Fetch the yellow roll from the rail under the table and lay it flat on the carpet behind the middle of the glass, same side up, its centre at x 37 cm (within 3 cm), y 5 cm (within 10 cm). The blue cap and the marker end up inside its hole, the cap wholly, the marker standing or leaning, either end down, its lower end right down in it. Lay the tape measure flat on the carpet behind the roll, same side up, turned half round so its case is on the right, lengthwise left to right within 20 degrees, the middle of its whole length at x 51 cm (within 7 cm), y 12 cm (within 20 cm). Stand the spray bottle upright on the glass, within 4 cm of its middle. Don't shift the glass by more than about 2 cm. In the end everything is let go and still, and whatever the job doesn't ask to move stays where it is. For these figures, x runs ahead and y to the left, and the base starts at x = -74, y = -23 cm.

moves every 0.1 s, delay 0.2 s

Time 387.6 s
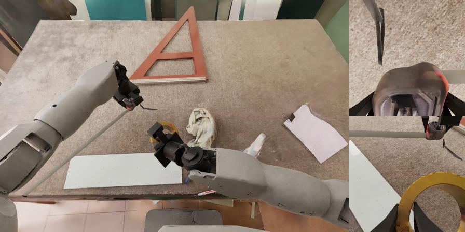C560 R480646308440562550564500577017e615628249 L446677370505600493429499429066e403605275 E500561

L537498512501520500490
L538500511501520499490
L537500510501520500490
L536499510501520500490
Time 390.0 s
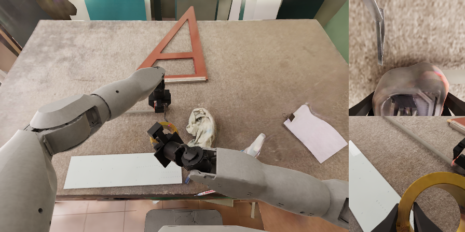C560 R480646308440562550564500577017e615628249 L480695377500600492400499494066e429599295 E500561

L501498501
hold
hold
L500499501500500500523
L500499501500500500523
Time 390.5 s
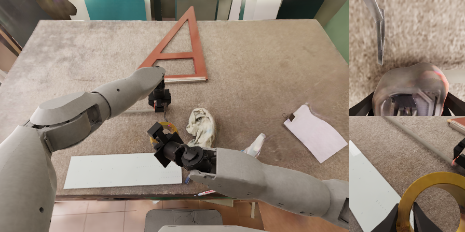C560 R480646308440562550564500577017e615628249 L480695378500600492400499494066e429597296 E500561

L501484501500500500521
Re504490513 L501470500500500500505
Re505488516 L499452501501499499500
R501496504 L489441504501497500500e466468504
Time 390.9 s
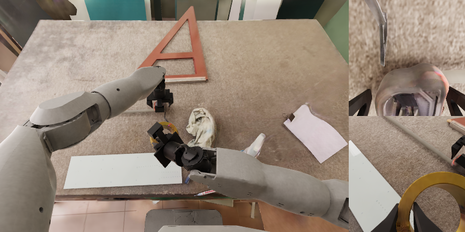C560 R480646308440562550564500577017e616628250 L481693377499600491400499495087e428596297 E500561

R501495505 L470446499501492500500e455467497
R499500498 L454454496502488501500
R499501497e504490512 L440471490502484501500
R499500498e504489514 L433487484501482501500
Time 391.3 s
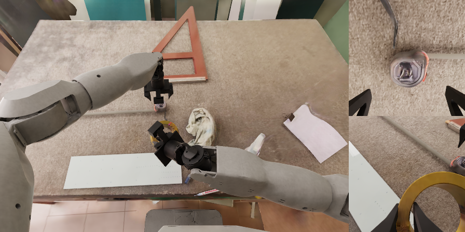C560 R480646309440562551564500577017e617626253 L480675376501600492400500491087e419587297 E500561

R490502509499502499490 L432495481500481502500
R481506518499505498490 L435495480500482501500
R463515519497507498490 L438493481500482501500
R450518518495507498490 L438491482501482501500
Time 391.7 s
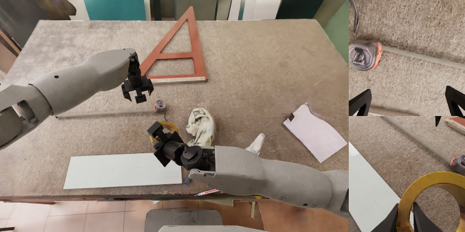C560 R479647311442563552566499575017e615625256 L454666372501600495406499465087e397581287 E500561

R444519520495508498490 L438491482501482501500
R443521524495509498490e427516510 L437492481500482500500
R441523526495510497490e422513508 L437492481500481501500
R438524527494510497490e418509506 L437492481500481501500
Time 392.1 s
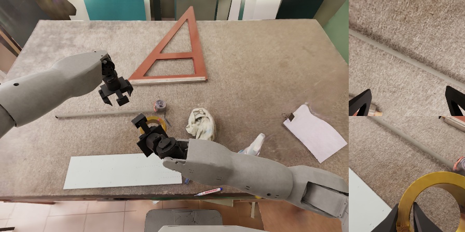C560 R466654320450567555574500568017e596631260 L433663366501600496418499443087e383578276 E500561

R437527527494510497490e416506504 L439492481501482501500e474493465
R436530526494511497490e414501503 L439492481501482501500e477493465
R441539523495510497490e420498501 L438495478500482501500
R446547521496509497490e426495499 L438497476499482501500
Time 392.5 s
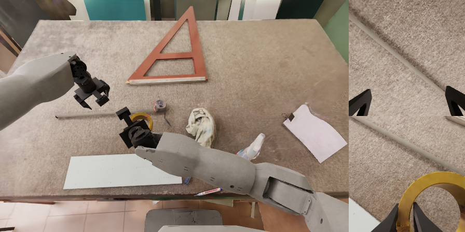C560 R451661330458571557581500559017e574634261 L410659361502600499435500424087e373574264 E500561

R458550513497506498490e443496496 L440494480500482501500
R471551506498504499490e460496494 L443491484501483501500
R486537498 L454492487501487501500
R496522496 L465495489500490500500
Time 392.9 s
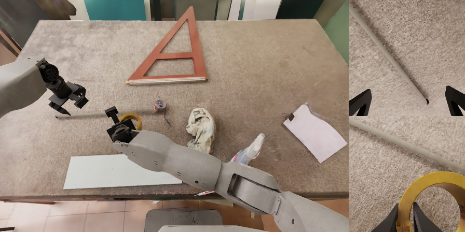C560 R436677338466574558586500551017e554634261 L388657353501600499454499411087e366570253 E500561

R499516498 L482498493500494500500
R499514499 L494500498
R498508499500499499526 L501500500
R498503498500499500526 L502500500
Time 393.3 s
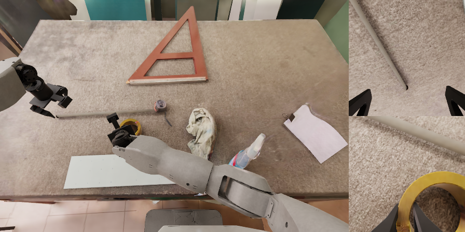C560 R435687338467575558587500549017e549635259 L375655349500600499466499406087e363567247 E500561

R497501498500499500522e498499498
R499501497500499499505e498500498
R498502495
R497502495
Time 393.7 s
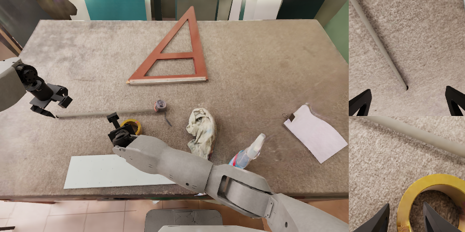C560 R434687339466574558587500550041e549634259 L376655350500600500466499406087e363567247 E500561

R498500497
hold
hold
hold
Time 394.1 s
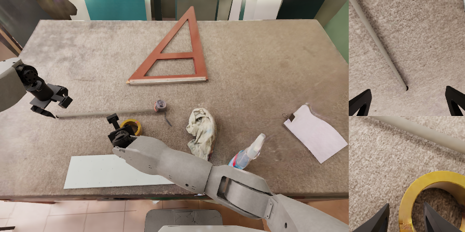C560 R434688338467575558586500550041e549635258 L376655349500600500466499406087e363567247 E500561

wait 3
R502485497504500503500
R505472493508501505500
R509455488512500508500 L512499494500505500460
R516453484513500508500 L525500488500509500460
R526453487512499507530e536513477 L540501480499515500460
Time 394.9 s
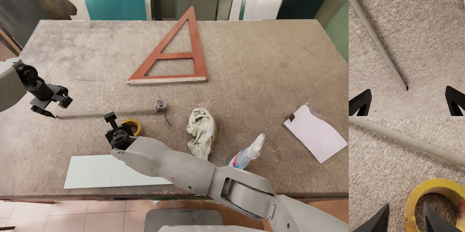C560 R433678336463568563587501550041e552636257 L376655349500600500465500406081e363567247 E500561

R530451492510498506530e535511476 L546502475499517500479
R534454493506497505519 L550503471499519500495
R536455494504496503500 L549502472500519500500
R539452499505496502500e536501491 L549502472500519500500
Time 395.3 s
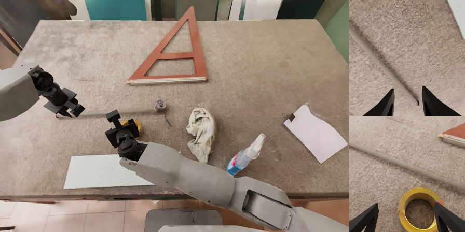C560 R440660333457554573586501551068e563640251 L391656344501600500450500413032e362567245 E500561

R540450503505497503500e534500491 L551502472500519500500
R538452499504497503500 L551502472499519500500
R534457492503495502500 L552502473499519500500
R537454497504495502500 L552502474500519501500e506513504
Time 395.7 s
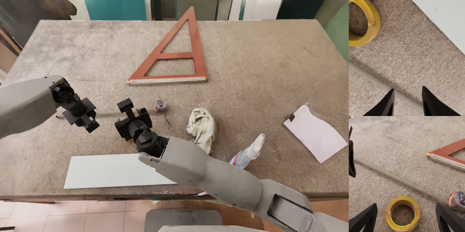C560 R454640333451546574584501555071e576640249 L411657334501600500429500430032e361567243 E500561

R541451501505495502500 L556503474500519500500e508517507
R544453501506493501500 L557506470499520500500
R545457498505492500500e553478510 L556506468498520500500
R550463498504491497500 L555503472499519500500
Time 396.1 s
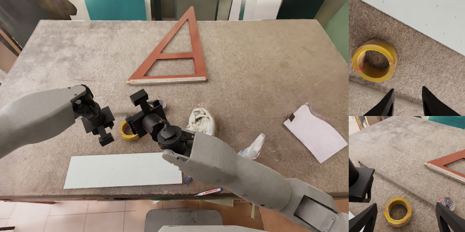C560 R468620329442540571578501563071e593636251 L433657323500600501412500452032e363572245 E500561

R553465498505489495500 L554501475500519500500
R554472496504487494500e575449513 L555501475500520500500
R556477496504486492500e580439511 L556502473500520500500
R557481495504484491500e580433507 L556503473500520500500
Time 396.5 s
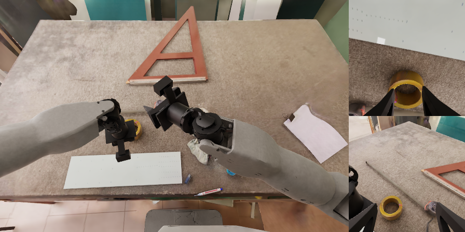C560 R482608328435537566570498571071e610629254 L451659313500600500404500474032e367577250 E500561

R559483495504483490500e579428502 L556502474500519499500e526528520
R559487494503483489500e576426496 L556502474499519499500e529529521
R560491494503482488500e571424492 L556503472499520500500
R560494494503482487500e565426488 L556503471499520500500
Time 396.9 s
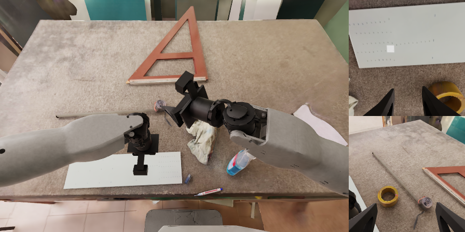C560 R496603326427541555557490582071e632612257 L475660302500600500400500503032e377587260 E500561

R559498494502482486500e558429484 L557500475501520499500
R559501494502482485500e551434481 L557501475501519499500
R557502496503483486500e544440480 L556502475500519500500
R555503497503484487500e536447479 L549514479500517500500
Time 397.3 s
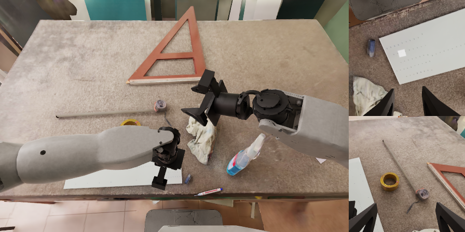C560 R509601323423548542540484590071e648595255 L495662291499600499404500529032e390597269 E500561

R552504498502486487500e529455480 L541527484500514500500
R547503500502488488500 L521532491500507500500
R541502499502488490500 L506531495
R539503497502487490500 L497518501
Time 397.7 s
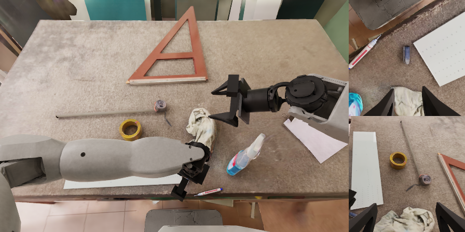C560 R524603320423558527518478596071e659579249 L512666284500600500412500548032e404606275 E500561

R541504497502487490500 L496507502
R544503498502486489500 L498500501
R546503497502486489500 L499499501
R546503497502485488500 L499499502e500503496
